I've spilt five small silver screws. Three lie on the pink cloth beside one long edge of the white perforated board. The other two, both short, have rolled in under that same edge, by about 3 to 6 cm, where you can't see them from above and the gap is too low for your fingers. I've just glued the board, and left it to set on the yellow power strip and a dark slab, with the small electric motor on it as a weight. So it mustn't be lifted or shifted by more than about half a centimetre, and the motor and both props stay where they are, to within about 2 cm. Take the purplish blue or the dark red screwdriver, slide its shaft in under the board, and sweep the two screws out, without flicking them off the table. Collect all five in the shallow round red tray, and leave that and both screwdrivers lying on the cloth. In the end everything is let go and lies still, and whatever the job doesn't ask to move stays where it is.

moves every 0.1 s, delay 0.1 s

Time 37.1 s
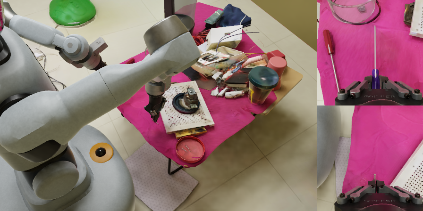C551 R495754433499600497568502574002e504613375 L454752488544586524550498414016e337673498

R500498501e503502495 L501498499
hold
hold
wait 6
R505497496 L500501487499504500490
R510494492 L499501475499508500490
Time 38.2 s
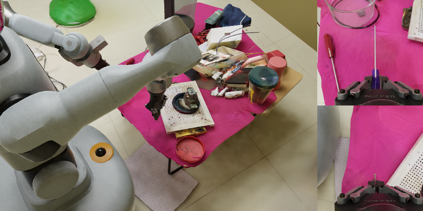C551 R495754433499600498567503574002e505611372 L455752486545586523549498413016e337672498

R517493488501501499499 L497502465499511500490
R522493485 L496504461499512501490
R523494483500502500499 L495505460499512501490
R517495488 L497503471499508501490
R522498487 L499509476499506501490e509502503
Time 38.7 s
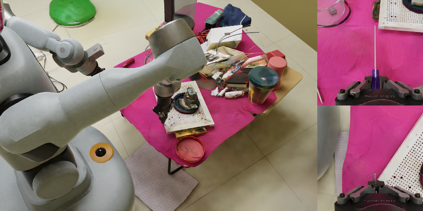C551 R503751427499600498569502572002e506609365 L454752469548587514531498405016e338674497

R529500483500501499499 L503514476500506501490e513505503
R534501479 L503517475500507501490
R533502479500502499499 L503518486500504500490
R533502479 L503519495
R531502481500503499499 L502519497
